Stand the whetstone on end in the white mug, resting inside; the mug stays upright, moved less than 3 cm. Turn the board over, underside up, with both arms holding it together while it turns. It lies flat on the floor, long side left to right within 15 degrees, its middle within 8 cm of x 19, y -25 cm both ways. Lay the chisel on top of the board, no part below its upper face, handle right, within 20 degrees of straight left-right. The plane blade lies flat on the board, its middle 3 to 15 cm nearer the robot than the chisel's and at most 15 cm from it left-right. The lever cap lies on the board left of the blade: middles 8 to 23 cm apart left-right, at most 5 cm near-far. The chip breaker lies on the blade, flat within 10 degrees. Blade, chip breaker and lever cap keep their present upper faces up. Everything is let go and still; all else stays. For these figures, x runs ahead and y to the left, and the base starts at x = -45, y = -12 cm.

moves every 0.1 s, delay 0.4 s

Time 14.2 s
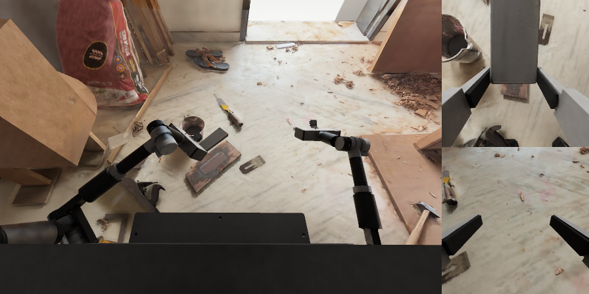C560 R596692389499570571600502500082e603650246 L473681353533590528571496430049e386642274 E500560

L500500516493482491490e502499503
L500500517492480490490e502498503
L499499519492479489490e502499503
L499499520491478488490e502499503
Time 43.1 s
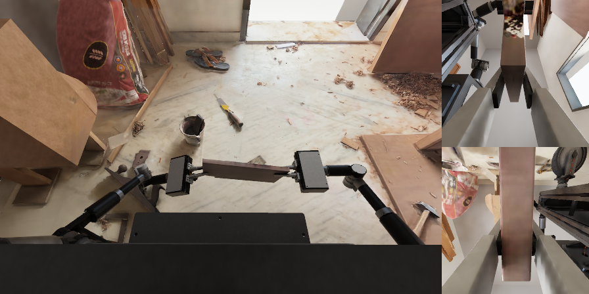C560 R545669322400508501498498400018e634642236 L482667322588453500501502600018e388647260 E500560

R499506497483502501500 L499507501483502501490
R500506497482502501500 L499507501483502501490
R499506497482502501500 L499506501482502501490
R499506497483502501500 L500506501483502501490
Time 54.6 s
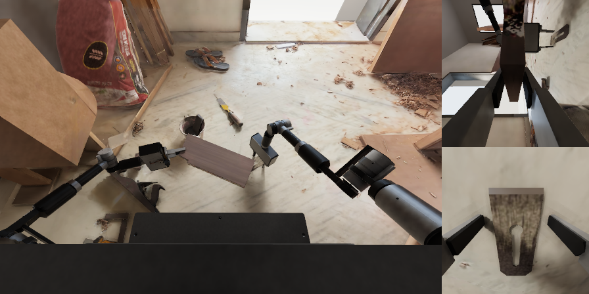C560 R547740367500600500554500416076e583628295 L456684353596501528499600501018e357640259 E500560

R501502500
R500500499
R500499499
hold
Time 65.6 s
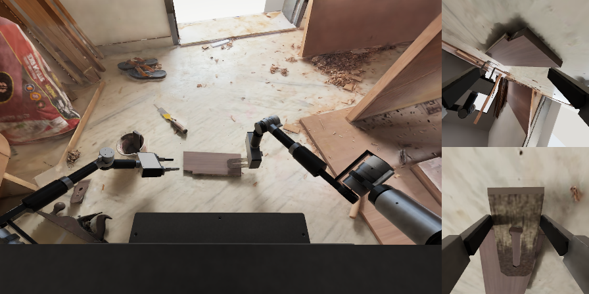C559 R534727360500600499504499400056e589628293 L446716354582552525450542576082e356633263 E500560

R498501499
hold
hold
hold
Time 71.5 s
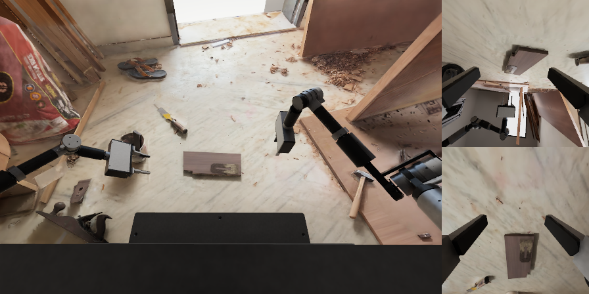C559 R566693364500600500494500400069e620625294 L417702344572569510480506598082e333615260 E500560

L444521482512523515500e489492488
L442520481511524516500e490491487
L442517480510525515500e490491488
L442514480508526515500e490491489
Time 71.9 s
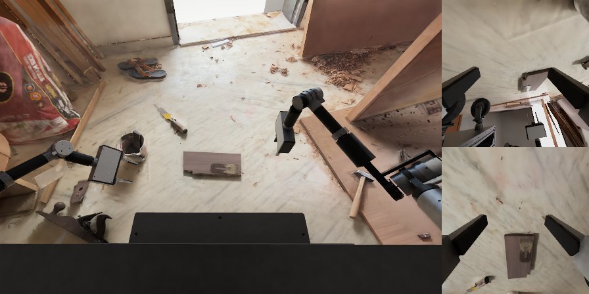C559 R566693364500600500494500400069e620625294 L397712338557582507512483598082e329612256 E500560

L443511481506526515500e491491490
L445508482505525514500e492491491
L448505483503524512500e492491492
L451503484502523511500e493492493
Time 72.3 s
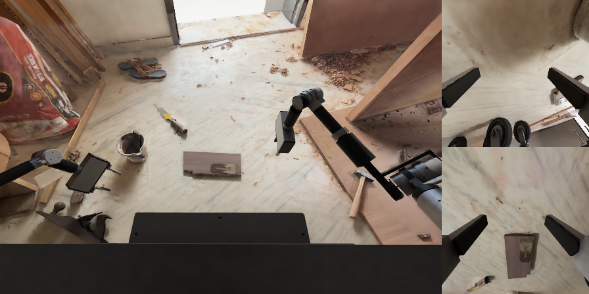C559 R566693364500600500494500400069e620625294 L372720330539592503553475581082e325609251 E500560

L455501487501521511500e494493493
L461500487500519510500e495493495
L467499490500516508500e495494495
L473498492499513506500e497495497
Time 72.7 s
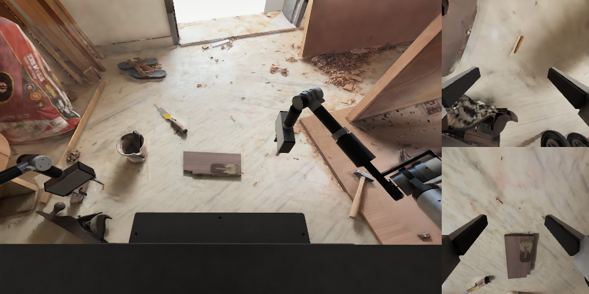C559 R566693364500600500494500400069e620625294 L348723323519598499583484553082e321605247 E500560

L481499494499509504500e498497498
L489499496499505502500e499498499
L496500498e500500499
hold
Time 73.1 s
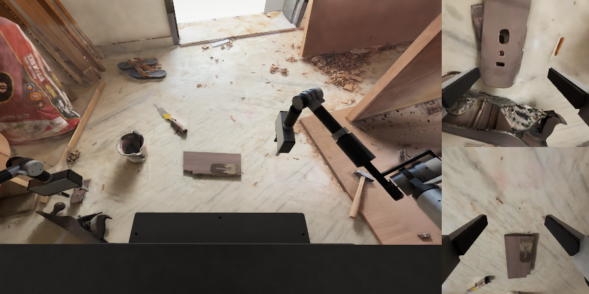C559 R566693364500600500494500400069e620625294 L332723318505600497596496528082e319602245 E500560

hold
hold
hold
L499510503500502500500e505507503
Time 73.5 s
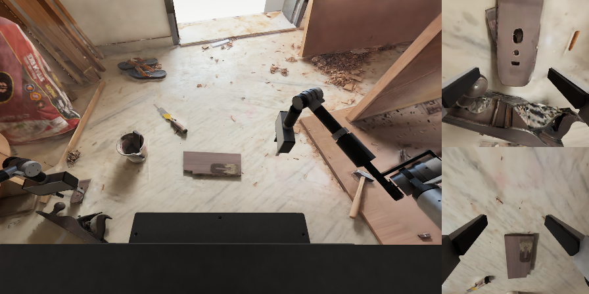C559 R566693364500600500494500400069e620625294 L328723316502600496598499522082e318601244 E500560

L498528508500504500500e514520511
L501531509500505500500e517522513
L502515505e509511506
L501503501
hold
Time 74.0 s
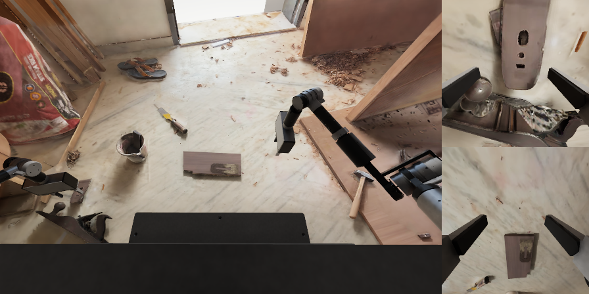C559 R566693364500600500494500400069e620625294 L326724317501600495598500520082e319602245 E500560

hold
hold
L500500500500500500462
L500500500500500500462
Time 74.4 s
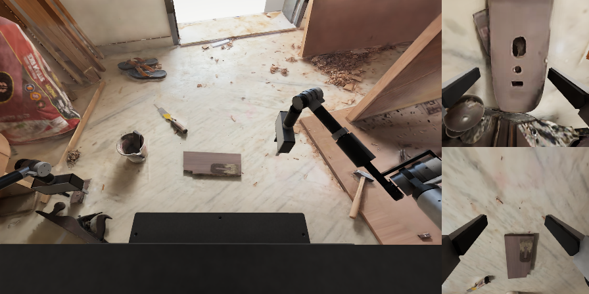C559 R566693364500600500494500400069e620625294 L327732319501600496599500516082e323608248 E500560

L500500500500500500485
L500500500500500500485
L500500500500500500485
hold
hold
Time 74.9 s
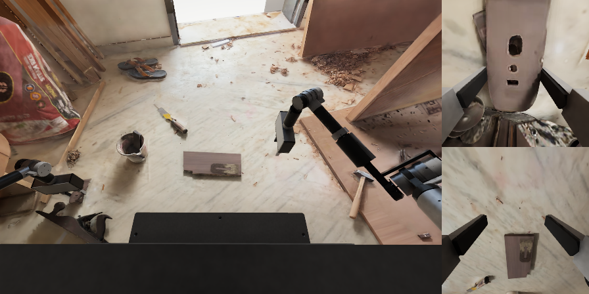C559 R566693364500600500494500400069e620625294 L327732319501600496599500516059e323608248 E500560

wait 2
L512482503501503499490
L525463505501507499490
L533460507502510499490
L537464508502511499490
L538467508502511498490
L538469509502512498490
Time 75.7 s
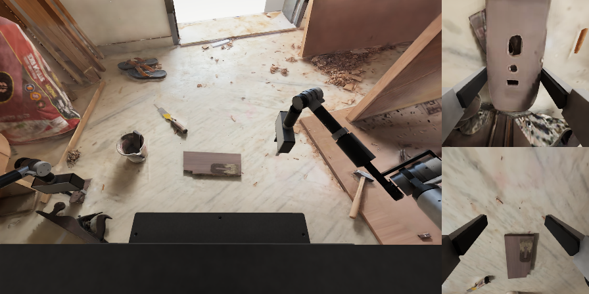C559 R566693364500600500494500400069e620625294 L332727319502600496599499512059e322606247 E500560

L538470509502512499490
L540469509502511498490
L540471509502511498490
L538472510502511499490
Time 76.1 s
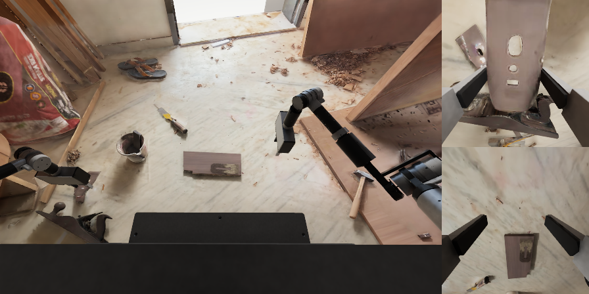C559 R566693364500600500494500400069e620625294 L348711323504600498600496496059e318600248 E500560

L540471510502512498490
L542470510502512498490
L540472510502511498490
L539473510503511498490
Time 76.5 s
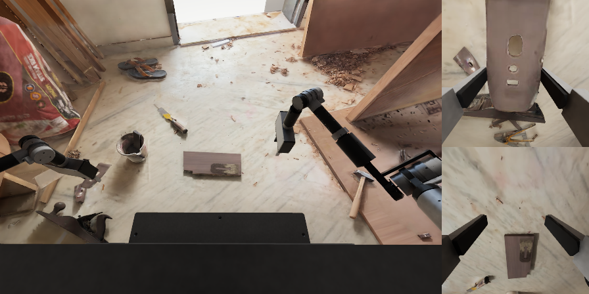C559 R566693364500600500494500400069e620625294 L363698327505600500598495479059e318598252 E500560

L540473510502512498490
L541473510502512498490
L528481508502507499490
L516490504501504499490e503497511
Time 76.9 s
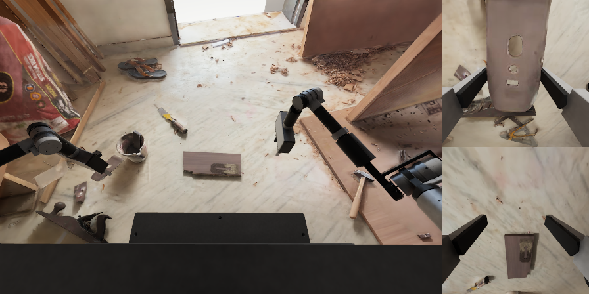C559 R566693364500600500494500400069e620625294 L381686330508600502592493462059e321601259 E500560

L507496502e499495506
L501499501
hold
hold
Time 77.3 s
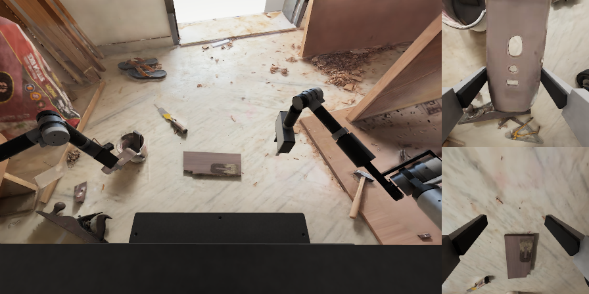C559 R566693364500600500494500400069e620625294 L395676333510599503586493449059e326603266 E500560

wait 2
L502503502500501499490e502502501
L509510509501503498490e509510504
L519519517501505498490e518519509
L530528523501508497490e529527515
L540535527502511495490e537532517
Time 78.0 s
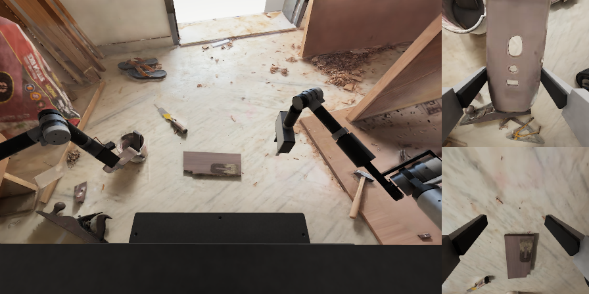C559 R566693364500600500494500400069e620625294 L396676334511599503585492447059e327603268 E500560

L550540529502514495490e546535519
L560542528502516496490e556535523
L571541526503518495490e563532524
L579539522503520495490e569527523
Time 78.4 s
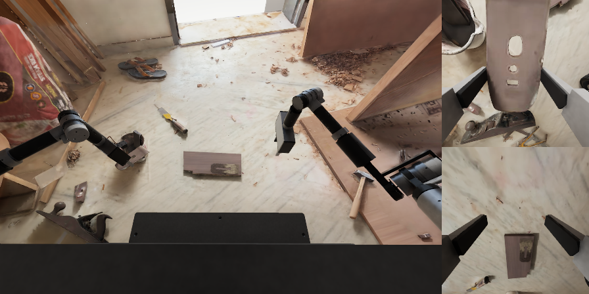C559 R566693364500600500494500400069e620625294 L405686342515599504579490439059e336611272 E500560

L586536517503522496490e575522523
L589530511504523497490e576515521
L589523505504523498490e575508518
L585517500504523498490e572502515
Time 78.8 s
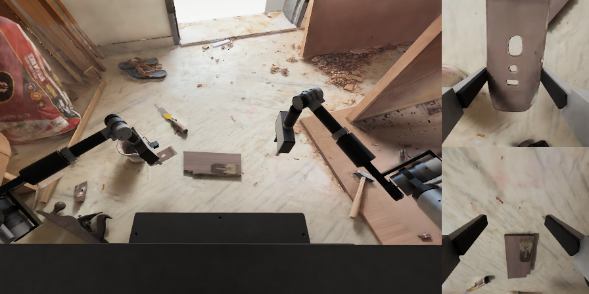C559 R566693364500600500494500400069e620625294 L427702353521598503562489423059e356624280 E500560

L579510497504522498490e565497511
L570504494504519499490e557494508
L557502493504516499490e546493505
L542500494503512499490e533493503
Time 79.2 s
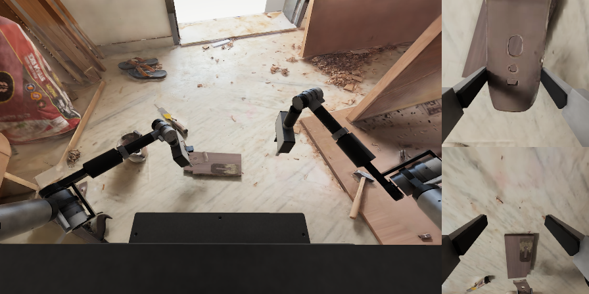C559 R566693364500600500494500400069e620625294 L467717358526597500527493404059e391630290 E500560

L524499496501506500490e519495502
L509499499e507498501
hold
hold
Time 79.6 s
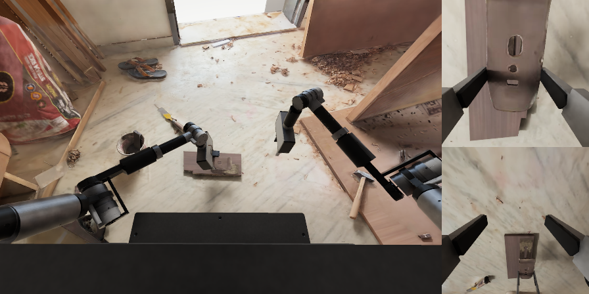C559 R566693364500600500494500400069e620625294 L495719356528596499499499400059e414628293 E500560

hold
hold
hold
L500508500e502500500
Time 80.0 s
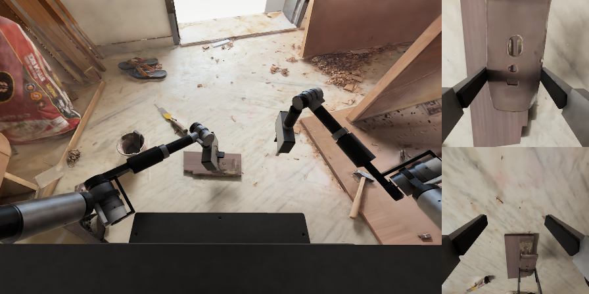C559 R566693364500600500494500400069e620625294 L498719355527596498496499400059e418627294 E500560

L500523500e508498500
L500525499e509498500
L499511499e504499500
hold
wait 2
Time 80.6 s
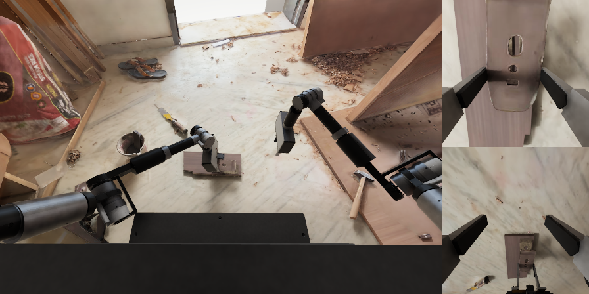C559 R566693364500600500494500400069e620625294 L498725356527596499496500400059e420626294 E500560

hold
L501506500e503500500
L504515499e510497500
L504516499500499500490e511497500
L502508499e505499499
hold
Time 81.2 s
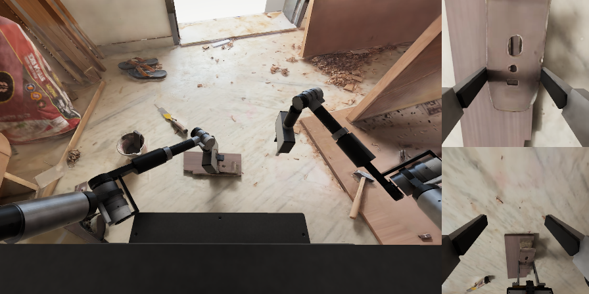C559 R566693364500600500494500400069e620625294 L498727356527596499495500400059e422626294 E500560

hold
hold
hold
L500500500500500500515
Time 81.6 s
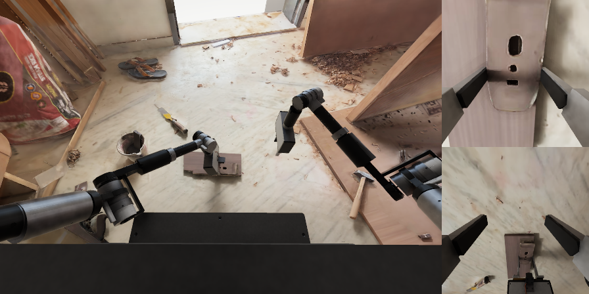C559 R566693364500600500494500400069e620625294 L500732355527596499496500400059e425624294 E500560

L500500500500500500515
hold
hold
hold
hold
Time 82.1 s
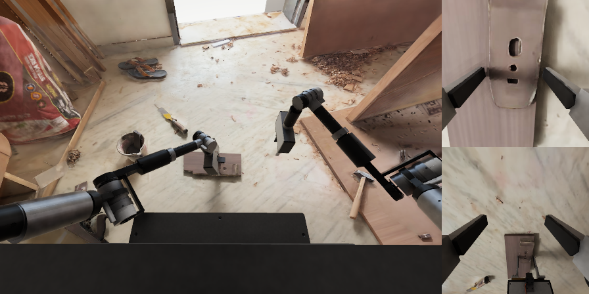C559 R566693364500600500494500400069e620625294 L500732355527596499496500400069e425624294 E500560

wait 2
L488481500499495500500
L475462500499491501500
L465462500499489502500
L461466499498487501500
L461468500498487501500
L460470501498486502500
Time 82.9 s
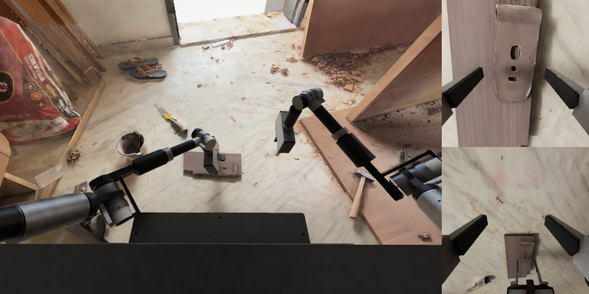C559 R566693364500600500494500400069e620625294 L498725356528596499501499400074e420627293 E500560

L460471501498486502500
L460470500498486501500
L459471501498485501500
L459473501498486502500
